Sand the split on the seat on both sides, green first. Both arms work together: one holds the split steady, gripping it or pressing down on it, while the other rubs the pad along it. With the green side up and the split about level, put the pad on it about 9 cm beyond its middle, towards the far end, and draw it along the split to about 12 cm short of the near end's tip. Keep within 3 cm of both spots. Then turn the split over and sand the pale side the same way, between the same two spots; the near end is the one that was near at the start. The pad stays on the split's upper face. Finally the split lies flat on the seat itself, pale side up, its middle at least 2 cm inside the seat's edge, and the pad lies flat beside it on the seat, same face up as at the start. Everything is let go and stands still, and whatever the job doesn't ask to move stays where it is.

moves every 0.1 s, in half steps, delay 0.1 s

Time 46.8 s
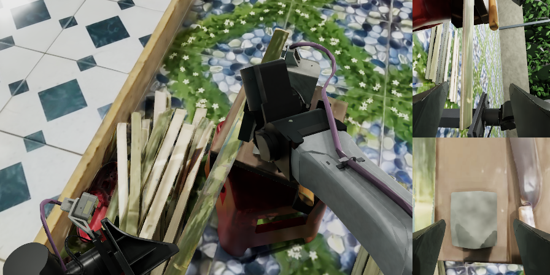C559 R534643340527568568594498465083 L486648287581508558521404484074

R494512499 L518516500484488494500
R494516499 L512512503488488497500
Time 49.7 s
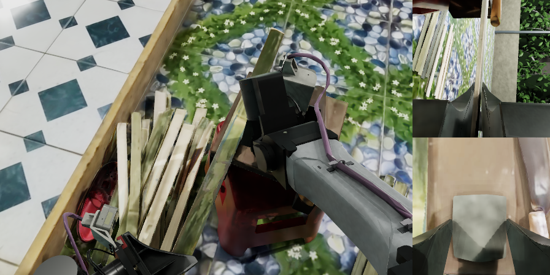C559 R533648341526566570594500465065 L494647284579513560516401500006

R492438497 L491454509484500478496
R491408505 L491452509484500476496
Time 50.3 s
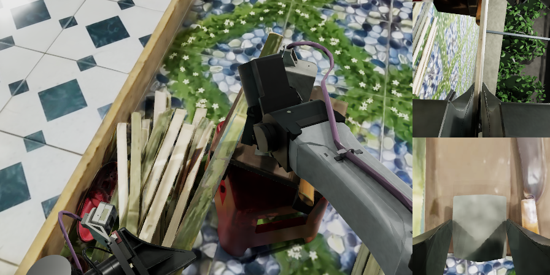C559 R532640340525574563594497466065 L494642284580509559505401510006

R476432592510506505490 L491484507
R479448586510506505490 L491484507
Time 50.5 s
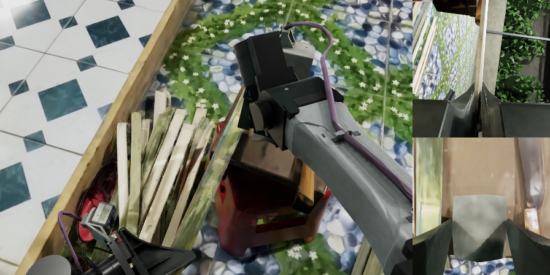C559 R530638344525574562594497466065 L493642284580509559504401510006

R481460585510506505490 L493486507
R481460587510506505490 L495488508
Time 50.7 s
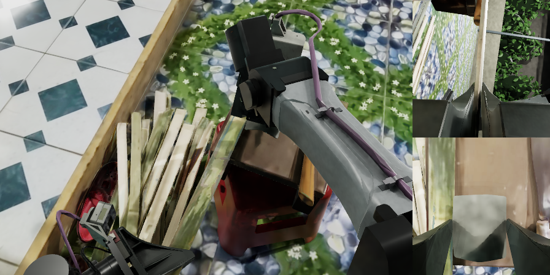C559 R527639351525576560594496466065 L493641284580509559503401511006

R483462587510506505490 L497492506
R491460565512506505490 L500494504
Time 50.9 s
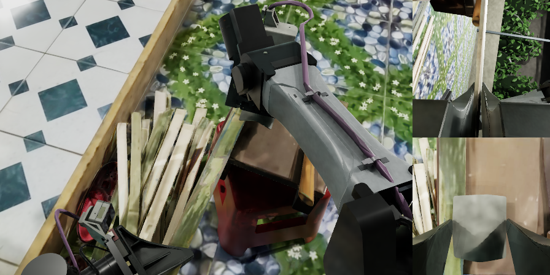C559 R525640356524577559594497466065 L493640285580509559502401511006

R498462554512506503490
R501458550514506503490
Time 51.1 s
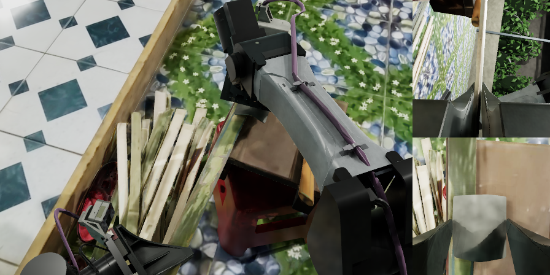C559 R524642360524578557594497465065 L493640285580508560502401511006

R501460550514506503490
R504464543512506503490
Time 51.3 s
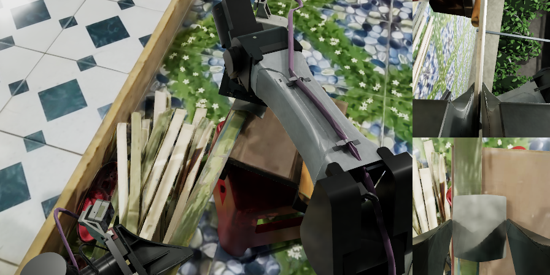C559 R523643363524579557594497465065 L492640285580508560502401511006

R506462535512506501490
R507460529514506501490
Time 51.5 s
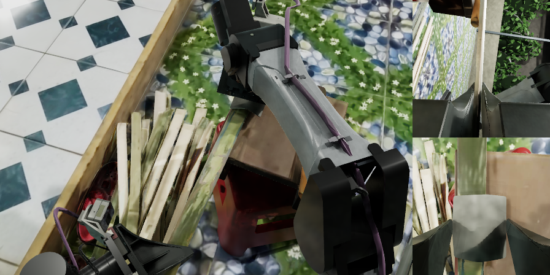C559 R522645365523579556593498465065 L492640285580508560502401510006

R507460525514506501490
R507462525514506501490
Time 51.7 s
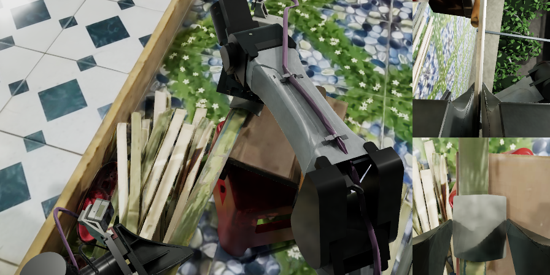C559 R522645365524579556593498464065 L492640285580508560502401510006

R507466527514504501490
R509468527514504499490
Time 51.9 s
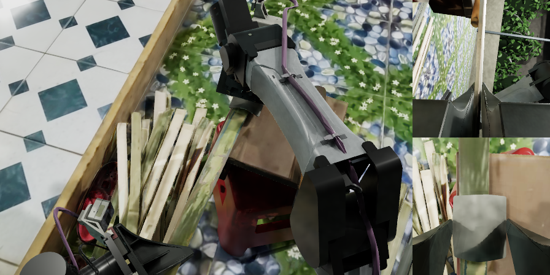C559 R522646365524580556593498464065 L492640285580508560503401510006

R509468525512504499490
R510466521512504499490
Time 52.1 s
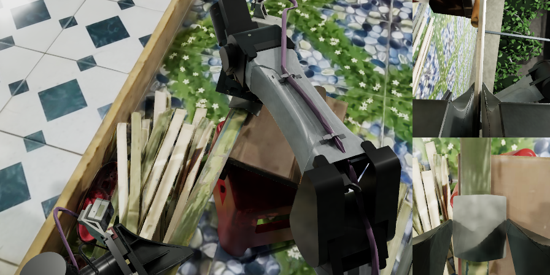C559 R522646366523579556593498464065 L492640285580508560503401510006

R510464521512504499490
R512464519512504499490
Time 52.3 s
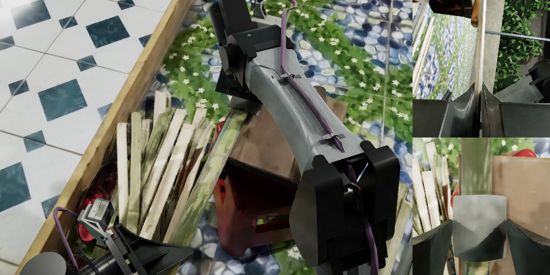C559 R522646366523579557593498464065 L492640285580508560503401510006

R512464519512504499490
R512464519512504499490
R510464517512504499490
R509470513510504499490
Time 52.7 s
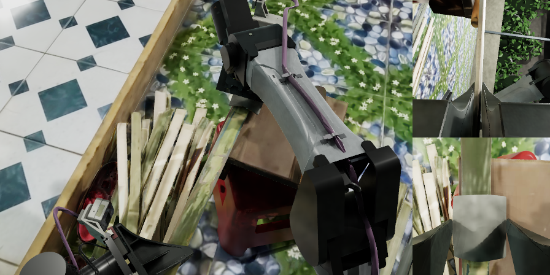C559 R522645367523578558593499463065 L492640285580508560503400509006

R505478507506502499490
R504480504
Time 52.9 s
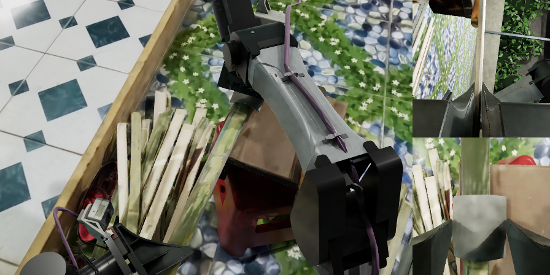C559 R523644368524577559593500463065 L492640285580508560503400509006

R502484502
R502492500
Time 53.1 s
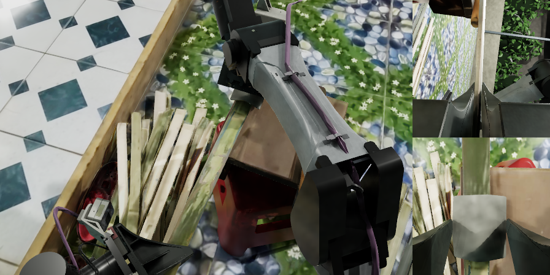C559 R523643369524577560593500462065 L492640285580508560503400509006

R502496498
R500496498
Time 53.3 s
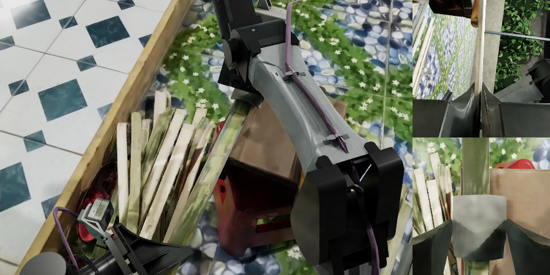C559 R523642369524576560593500462065 L492640285580508560503400509006

R500496498
R500496498
R500496498
R500496498
R500496498
R500496498
R500496498
hold
R499512508
R498528518500498500490
R498538516
R497548514
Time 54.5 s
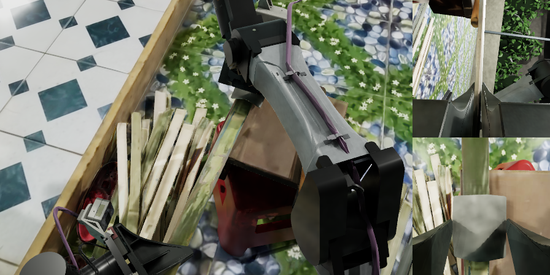C559 R523642371524575562592502462065 L492640285580508560503400509006

R493552493492496497490
R489556471488496497490
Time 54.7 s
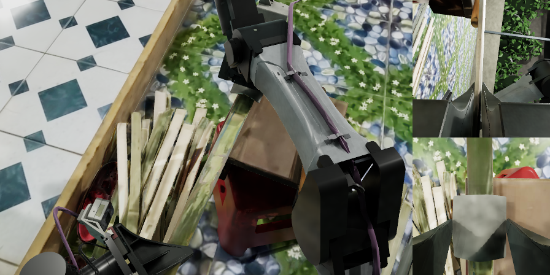C559 R523642372524574563592503462065 L492640285580508560503400509006

R477540445490496497490
R469510426494498497490
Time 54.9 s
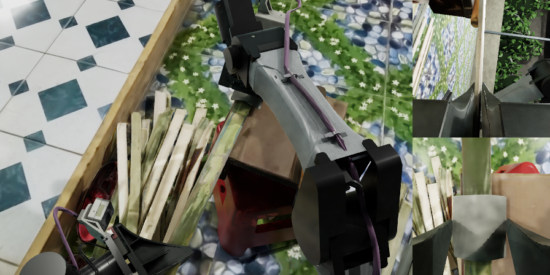C559 R524646370524575561592502462065 L492640285580508560503400509006

R465498428494496497490
R459500427
